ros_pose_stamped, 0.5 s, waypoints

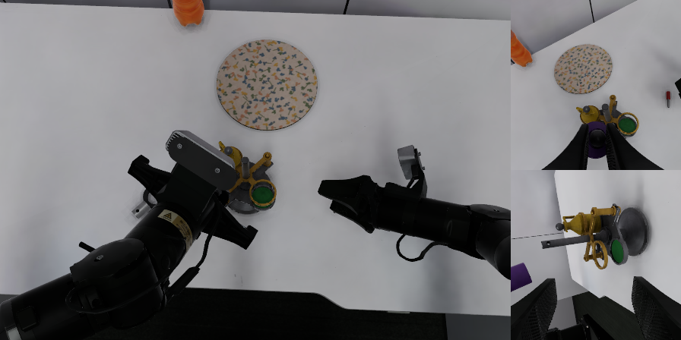R 302 -141 149, 30 86 -42, -14 -39 -91, 60. L 288 31 283, 68 -27 -68, -49 -86 -15, 13. Camera 104 -28 872, 31 1 -95, 4 -100 0
right_pose: {position: {x: 0.3020, y: -0.1413, z: 0.1491}, orientation: {x: -0.829, y: 0.144, z: -0.089, w: 0.533}}
right_gripper: {position: 0.0600}
left_pose: {position: {x: 0.2879, y: 0.0308, z: 0.2828}, orientation: {x: 0.878, y: -0.263, z: 0.398, w: 0.036}}
left_gripper: {position: 0.0127}

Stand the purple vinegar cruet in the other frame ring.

right_pose: {position: {x: 0.3017, y: -0.1414, z: 0.1493}, orientation: {x: -0.829, y: 0.144, z: -0.089, w: 0.534}}
right_gripper: {position: 0.0605}
left_pose: {position: {x: 0.3053, y: -0.0424, z: 0.1945}, orientation: {x: 0.859, y: -0.367, z: 0.356, w: 0.025}}
left_gripper: {position: 0.0000}
